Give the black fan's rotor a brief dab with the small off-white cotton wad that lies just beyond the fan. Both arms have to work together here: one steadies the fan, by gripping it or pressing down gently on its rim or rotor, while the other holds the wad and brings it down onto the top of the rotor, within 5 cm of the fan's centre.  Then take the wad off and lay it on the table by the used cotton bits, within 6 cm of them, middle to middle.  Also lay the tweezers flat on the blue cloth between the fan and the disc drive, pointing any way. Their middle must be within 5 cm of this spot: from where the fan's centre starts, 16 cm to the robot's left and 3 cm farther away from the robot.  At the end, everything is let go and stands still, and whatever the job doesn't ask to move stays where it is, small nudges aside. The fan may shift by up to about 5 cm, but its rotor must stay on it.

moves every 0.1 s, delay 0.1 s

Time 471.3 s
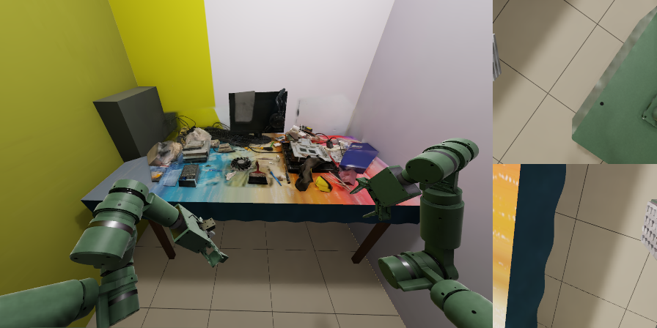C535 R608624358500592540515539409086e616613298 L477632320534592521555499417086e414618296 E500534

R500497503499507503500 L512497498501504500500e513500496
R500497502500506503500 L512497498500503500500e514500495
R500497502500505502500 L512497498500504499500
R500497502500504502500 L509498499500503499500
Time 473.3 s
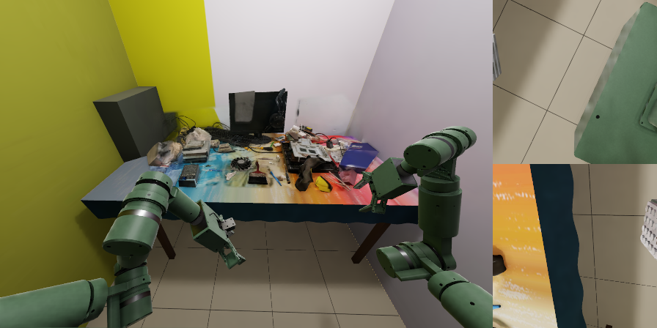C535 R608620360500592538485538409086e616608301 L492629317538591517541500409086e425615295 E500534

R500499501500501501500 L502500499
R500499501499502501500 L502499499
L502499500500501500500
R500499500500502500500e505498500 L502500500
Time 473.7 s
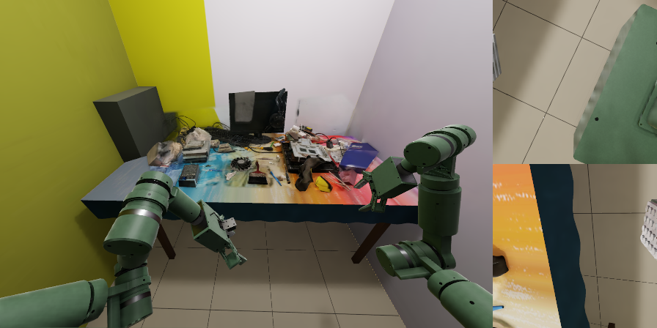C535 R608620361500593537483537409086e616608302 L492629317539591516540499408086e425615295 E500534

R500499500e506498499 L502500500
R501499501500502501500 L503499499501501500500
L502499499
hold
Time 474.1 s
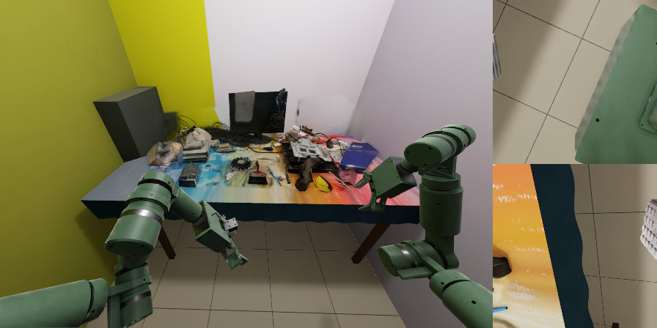C535 R608620361500593538481537409086e617607302 L493629317539591517539500408086e425615295 E500534

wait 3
B505501500
B509503501
B514504501
B517505502
B518505502
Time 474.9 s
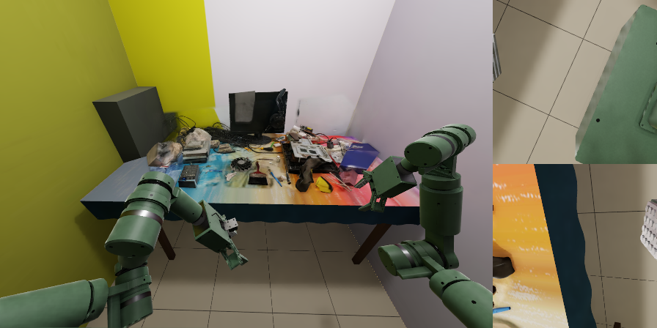C534 R609618363500593538480537409086e617606304 L494627319539591517539500408086e426614297 E500534

B519505502
B519506502
B519506502
B518506502
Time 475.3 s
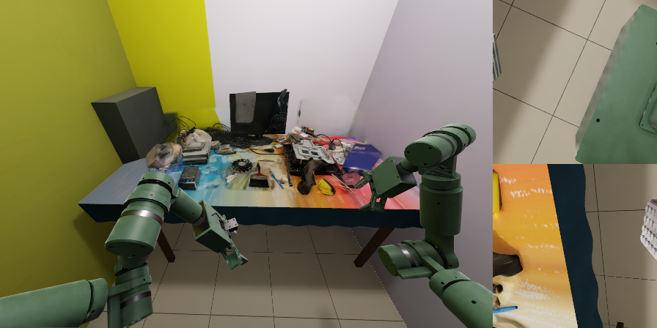C534 R609617360500593538479537409086e617605300 L494626317539591516538500407086e426613296 E500534

B518506503
B518506503
B518506503
B519506502
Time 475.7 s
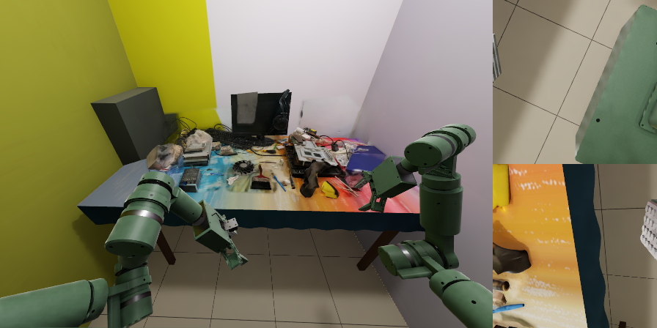C534 R610620365500593538479537409086e618608305 L495629322539591516538500408086e426616300 E500534

B519505502
B519505502
B519505503
B518506503
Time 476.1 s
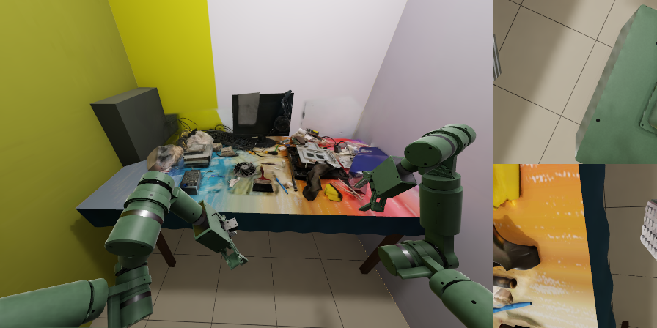C534 R612620359500593538480537409086e620608300 L497629316539591517539500408086e429616294 E500534

B518506503
B518506502
B518506502
B519506503
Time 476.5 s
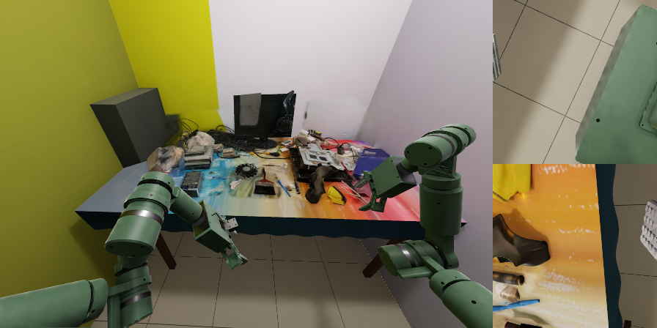C534 R607617362500593538480537409086e615605303 L492626318539591517539500408086e424613296 E500534

B519506503
B519506503
B519505502
B518505502
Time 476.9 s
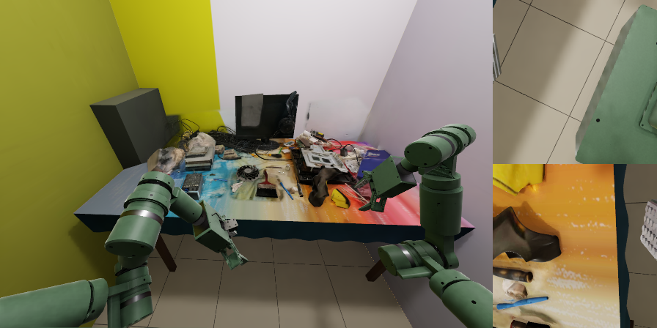C533 R610617364500593538480537409086e618604305 L495626320539591517539500408086e427612299 E500534

B518505503
B518506503
B518506503
B519506502
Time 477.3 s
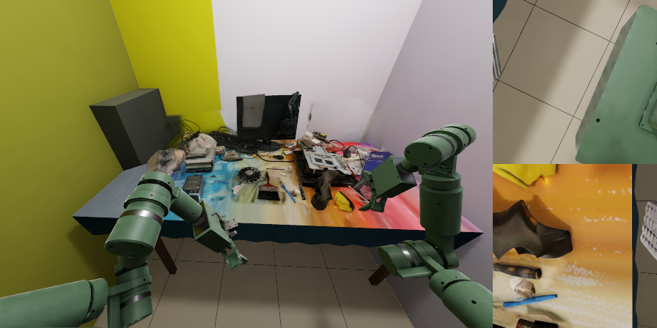C534 R612619361500593538480537409086e620607302 L497628318539591516539500408086e429615296 E500534

B519506502
B519506502
B519506502
B518505503
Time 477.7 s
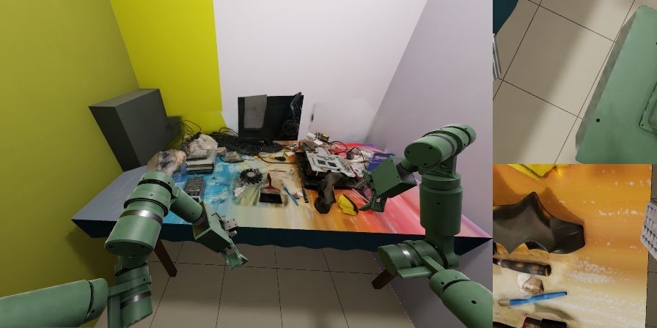C534 R610617364500593538481537409086e619605305 L495626319539591517540500408086e427613297 E500534

B518505503
B518505503
B518506503
B519506502
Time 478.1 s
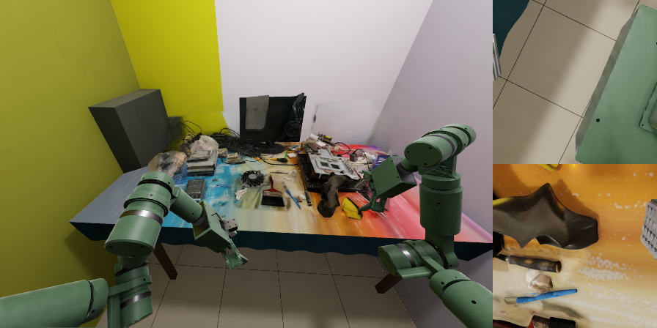C534 R609618364499593538481537409086e618606304 L495627318539591517540500408086e427614296 E500534

B519506502
B519506503
B519506503
B518506503
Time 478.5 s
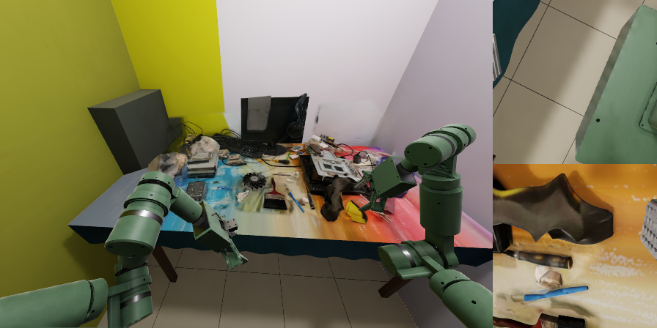C534 R609619362500593538480537409086e618606303 L494627319539591517539500408086e426614297 E500534

B518506502
B518505502
B519505502
B519505503
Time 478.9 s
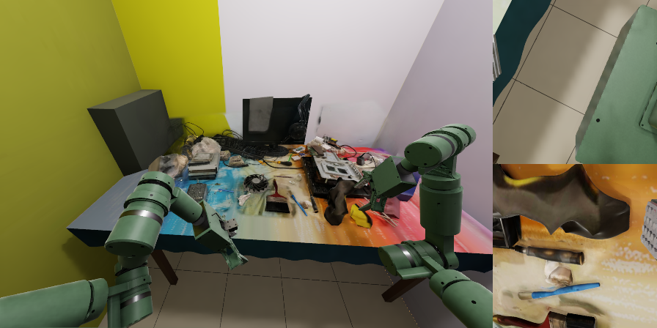C534 R609615360500593538480537409086e618603301 L494624316539591517539500408086e426611295 E500534

B519506503
B519506502
B518506502
B518506503
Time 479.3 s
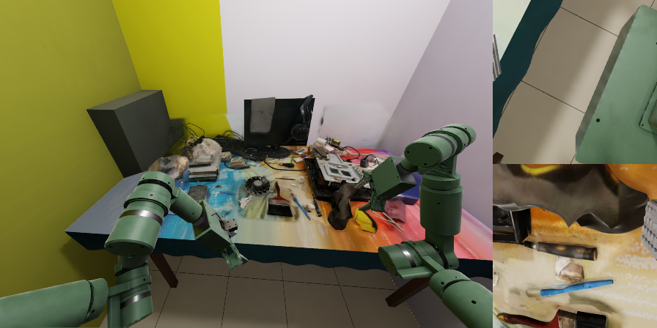C534 R611618363500593538480537409086e619606304 L496627320539591516538500408086e427614298 E500534

B518506503
B518506503
B519505502
B519505502
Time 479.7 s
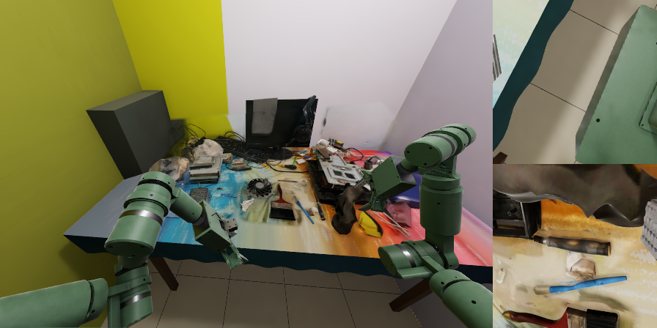C534 R609620363499593538481537409086e618607304 L494629318539591517540500408086e426615295 E500534

B519505502
B519506502
B518506503
B518506503
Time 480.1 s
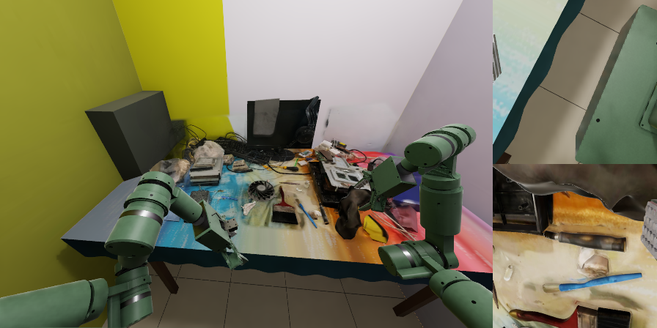C533 R611617362500593538479537409086e620605303 L496626319539591516538500408086e428613298 E500534

B518506503
B519506503
B519505502
B519505502
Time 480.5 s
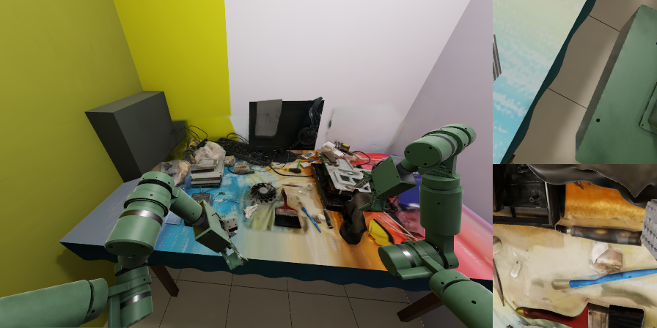C534 R608617364500593538480537409086e617605305 L494626320539591517539500408086e426613298 E500534

B519505502
B518506502
B518506503
B518506503
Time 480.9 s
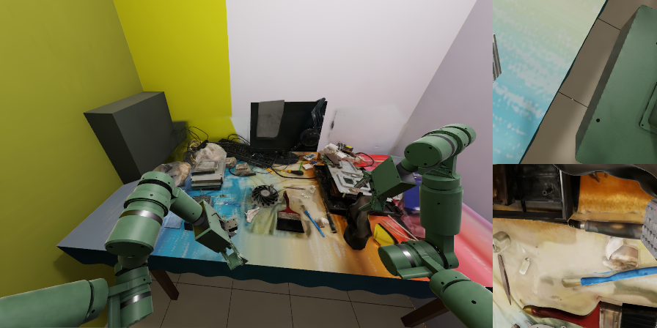C534 R611618362500593538480537409086e619606303 L496627318539591517539500408086e428613297 E500534

B519506503
B519506502
B519506502
B519505503
